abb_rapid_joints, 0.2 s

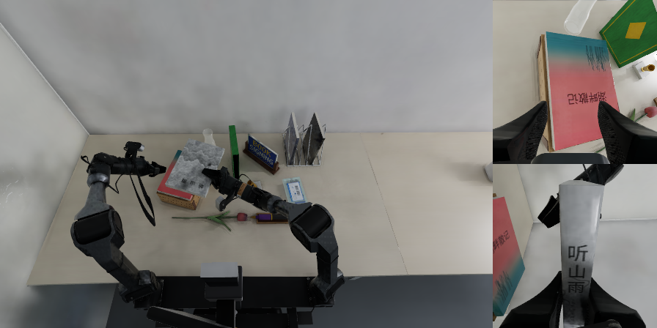R joints 38 112 -59 -31 -58 -67, 359 102 241, 46 89 6, 2 -8 100, 18. L joints 20 105 -78 -46 63 59, 416 303 187, 40 -52 -76, -40 -84 37, 55. Camera -100 -24 1043, 53 -2 -85, -2 -100 1
T_ROB_R: MoveAbsJ [38.0,112.3,-58.9,-30.5,-57.8,-66.7], vmax, fine, tool0;
T_ROB_R: g_MoveTo 18.4;
T_ROB_L: MoveAbsJ [19.9,104.8,-78.1,-45.6,63.2,59.0], vmax, fine, tool0;
T_ROB_L: g_MoveTo 55.0;

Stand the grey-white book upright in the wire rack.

T_ROB_R: MoveAbsJ [38.0,96.8,-48.0,-33.3,-51.5,-59.5], vmax, fine, tool0;
T_ROB_R: g_MoveTo 0.0;
T_ROB_L: g_MoveTo 56.0;
